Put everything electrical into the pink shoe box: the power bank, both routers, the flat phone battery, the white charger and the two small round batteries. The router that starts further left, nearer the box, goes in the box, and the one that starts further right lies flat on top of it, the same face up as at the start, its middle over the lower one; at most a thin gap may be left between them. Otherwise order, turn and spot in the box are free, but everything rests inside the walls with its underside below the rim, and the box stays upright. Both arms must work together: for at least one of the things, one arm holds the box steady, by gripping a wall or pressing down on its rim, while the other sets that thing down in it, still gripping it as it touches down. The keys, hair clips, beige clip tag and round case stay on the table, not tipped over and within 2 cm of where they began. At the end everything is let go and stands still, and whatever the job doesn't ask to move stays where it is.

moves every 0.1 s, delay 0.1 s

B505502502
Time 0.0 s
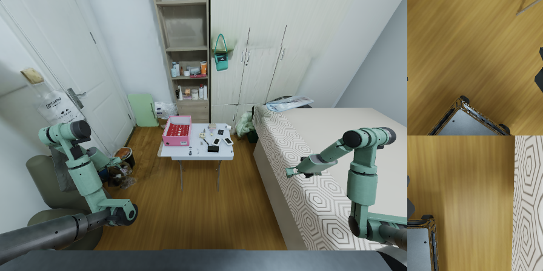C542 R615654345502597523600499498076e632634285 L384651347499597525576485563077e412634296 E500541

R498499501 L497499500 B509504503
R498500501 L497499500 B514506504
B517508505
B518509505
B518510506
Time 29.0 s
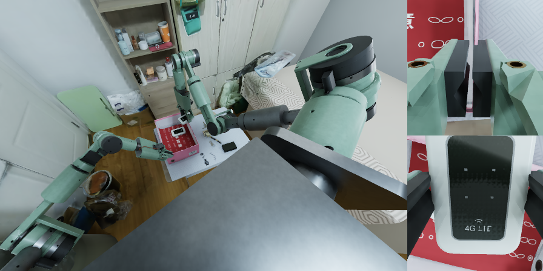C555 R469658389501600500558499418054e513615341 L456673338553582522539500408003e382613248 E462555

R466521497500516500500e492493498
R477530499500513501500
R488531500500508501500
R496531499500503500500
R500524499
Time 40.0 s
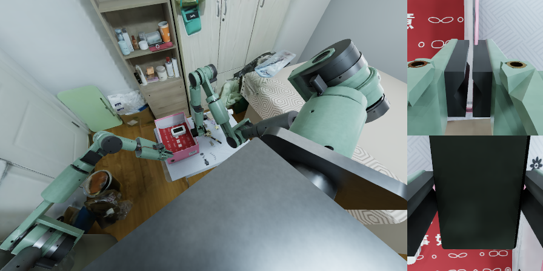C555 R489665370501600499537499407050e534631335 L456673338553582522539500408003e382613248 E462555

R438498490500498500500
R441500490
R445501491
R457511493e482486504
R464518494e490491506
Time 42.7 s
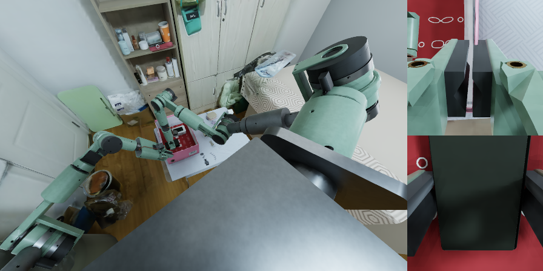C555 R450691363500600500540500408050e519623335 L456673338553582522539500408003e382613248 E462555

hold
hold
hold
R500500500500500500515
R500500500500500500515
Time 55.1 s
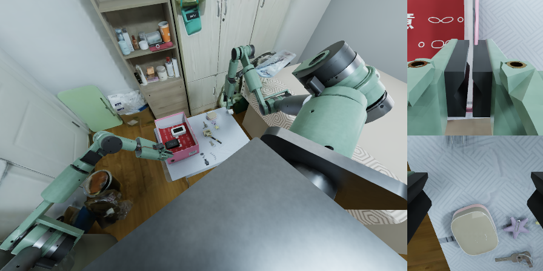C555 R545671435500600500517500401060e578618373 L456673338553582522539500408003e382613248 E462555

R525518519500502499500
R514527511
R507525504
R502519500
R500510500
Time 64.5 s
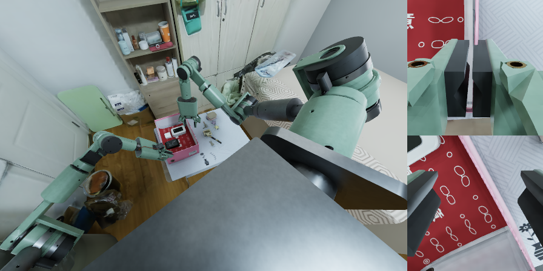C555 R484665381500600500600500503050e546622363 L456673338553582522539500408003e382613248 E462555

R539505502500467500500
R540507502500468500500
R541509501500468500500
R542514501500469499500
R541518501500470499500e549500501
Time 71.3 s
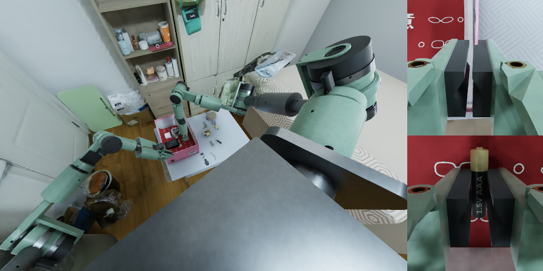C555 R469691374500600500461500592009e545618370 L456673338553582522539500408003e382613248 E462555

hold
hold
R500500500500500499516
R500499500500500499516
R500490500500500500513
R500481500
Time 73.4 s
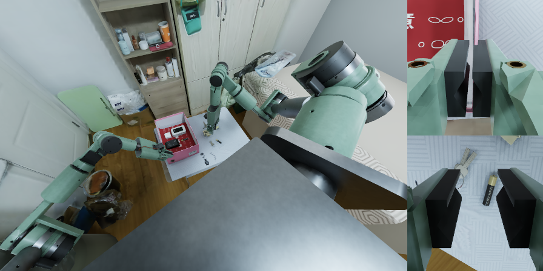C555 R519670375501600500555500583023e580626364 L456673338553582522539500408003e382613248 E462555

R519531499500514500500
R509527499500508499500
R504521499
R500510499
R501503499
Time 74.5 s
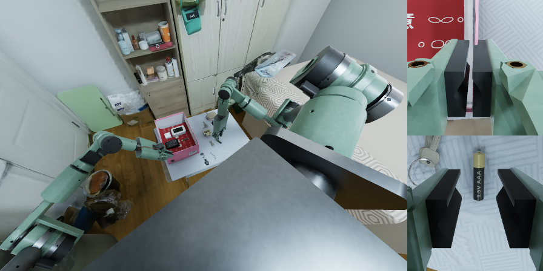C555 R525687374501600500566499575023e593629354 L456673338553582522539500408003e382613248 E462555

R502522498
R501518499
R500514499
R500510499
R500505500
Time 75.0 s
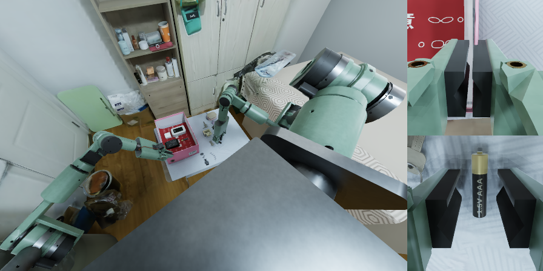C555 R525695373500600500567501574023e596630351 L456673338553582522539500408003e382613248 E462555

hold
hold
hold
R501500499500500499495
R501501500500500499495
R500501500500500500495
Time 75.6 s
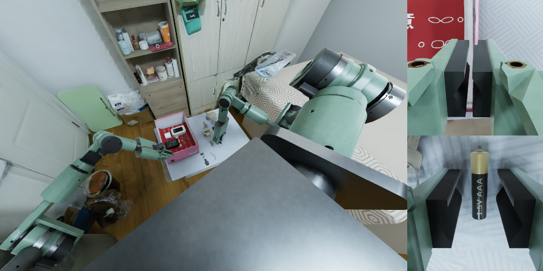C555 R525696373500600499567500574021e596631350 L456673338553582522539500408003e382613248 E462555

R500501500500500500492
R500501500500500500492
R500500500500500500493
R500500500500500500495
R501500500500500500495
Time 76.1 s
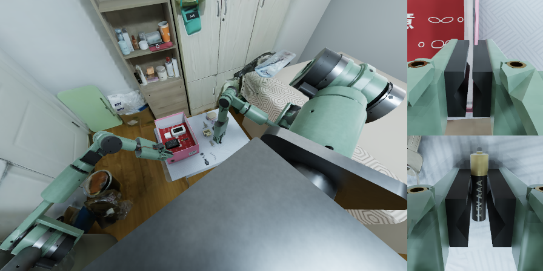C555 R525696373500600499567500574010e596631350 L456673338553582522539500408003e382613248 E462555

R500500500500500500495
R500500500500500500495
R500493500500500500495
R500486500500500500506
R498477500
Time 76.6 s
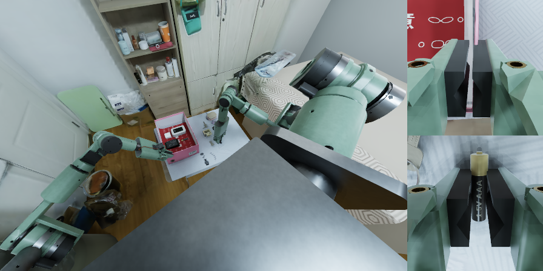C555 R525694373500600499567500575009e594630352 L456673338553582522539500408003e382613248 E462555

R497470500500498500500
R487463499500491500500
R478459498501484500500
R465460497501477500500
R452460495500472500500
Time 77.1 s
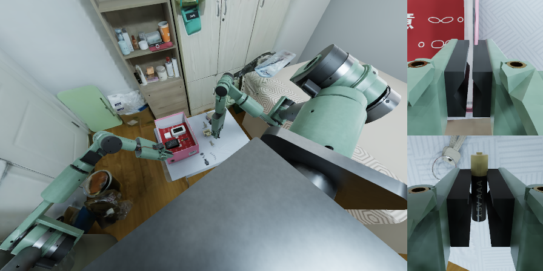C555 R519677372501600500553500585009e584627360 L456673338553582522539500408003e382613248 E462555

R445463494500469501500
R443466494500466501500
R443475493500468500500
R443482493501470500500
R450495493500475501500
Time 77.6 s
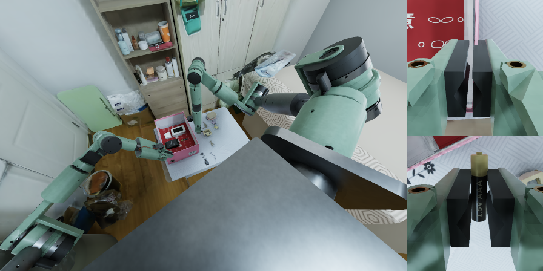C555 R490661369501600500496500600009e555619372 L456673338553582522539500408003e382613248 E462555

R458505495500481501500
R470520496500484500500
R477529497500486500500
R490533498500492500500
R496533499500496500500e507512489
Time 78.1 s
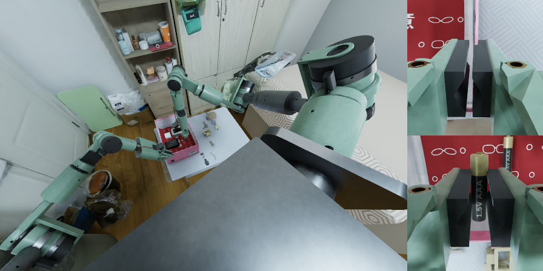C555 R472670366500600500462500593009e543616372 L456673338553582522539500408003e382613248 E462555

R500527500e506511490
R500519499
R500509500
R501503500
hold
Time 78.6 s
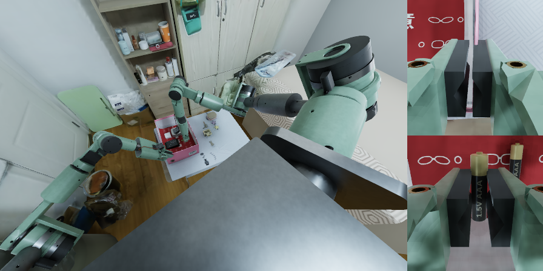C555 R472679366501600500461500592009e545619369 L456673338553582522539500408003e382613248 E462555

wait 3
R499508499500500501508
R499516499
R501519499
R500520499
R500517499
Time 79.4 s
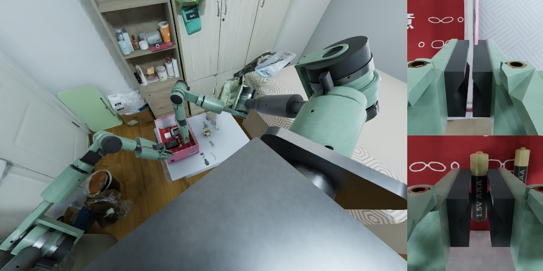C555 R472685366500600500461500592009e546621368 L456673338553582522539500408003e382613248 E462555

R501513500
R500510500
R500508500
R500504500
hold
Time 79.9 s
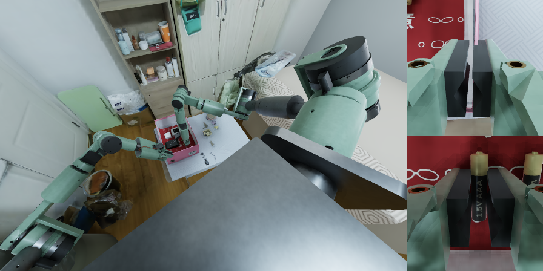C555 R472691366500600500461500592009e547622366 L456673338553582522539500408003e382613248 E462555

hold
hold
R500500499500500500516 L500500500500500500529
R500499500500500500516 L500500500500500500529
R500490500500500500513 L500494500500500500522
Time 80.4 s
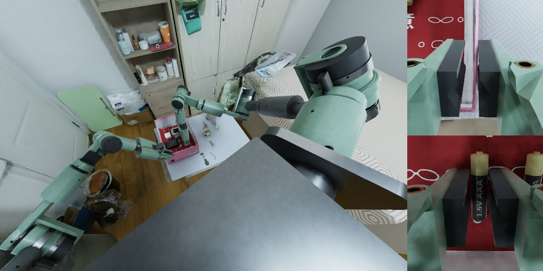C555 R472691366500600500461500592021e547622366 L456673338553582522539500408026e382613248 E462555

R500482500 L500488500500500500505e491492505
R499470500 L500482501e488489506
R500462500 L498478501
R500454501 L496475498
R500447501 L494473497
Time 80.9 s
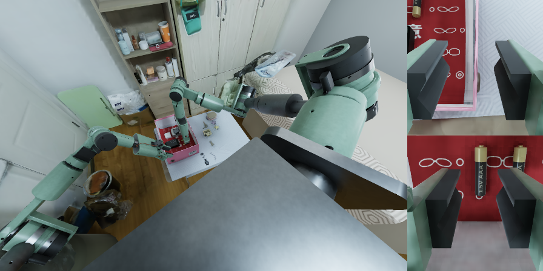C555 R472677366500600500461500592023e545619369 L456665337553582522539500408031e378609250 E462555

R506453504 L489477494
R512459506 L484480491
R525471511 L477486488
R533480515 L474490486
R546490520 L470492484
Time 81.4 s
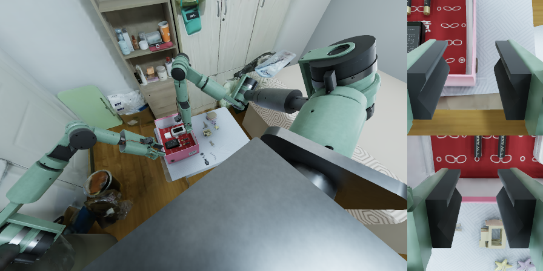C555 R482655370500600500461500592023e548612376 L446654333553582523539500408031e369607247 E462555

R554495523e548504510 L468493482
R555497523e550503507 L470495484
R552498521 L474495485
R544498518 L478496487
R537498515 L481497489
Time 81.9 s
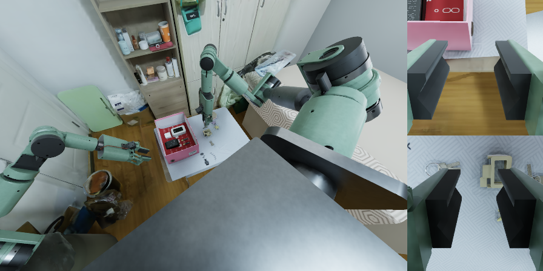C555 R506653380500600500461500592023e568613381 L433651325553582523539500408031e360607240 E462555

R527499511 L486497492
R519500508 L489498494
R509500504 L494499497
R503500501
hold
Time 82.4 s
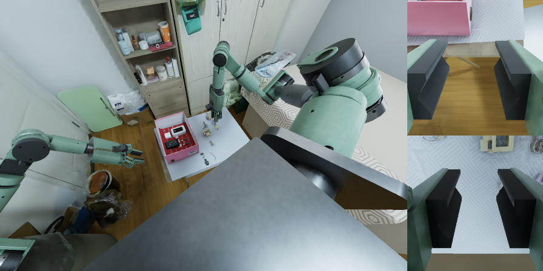C555 R516653384500600500461500592023e580611382 L427650322553582523539500408031e356607236 E462555

hold
hold
hold
hold
hold
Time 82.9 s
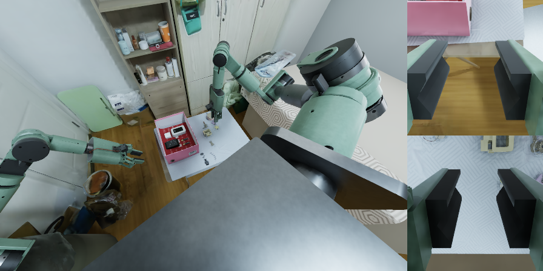C555 R516653384500600500461500592023e580611382 L427650322553582522539500408031e356607236 E462555

hold
hold
hold
hold
hold
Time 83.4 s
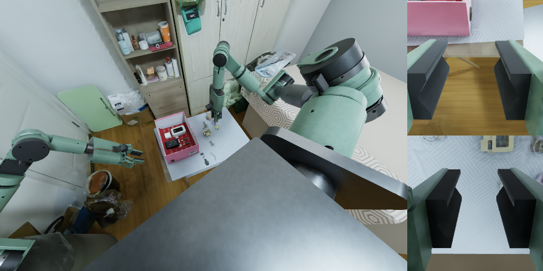C555 R516653384500600500461500592023e580611382 L427650322553582522539500408031e356607236 E462555

hold
hold
hold
hold
hold
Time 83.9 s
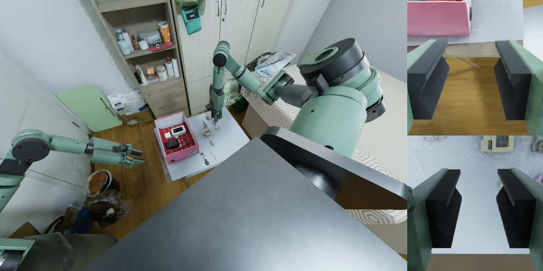C555 R516653384500600500461500592023e580611382 L427650322553582522539500408031e356607236 E462555

done
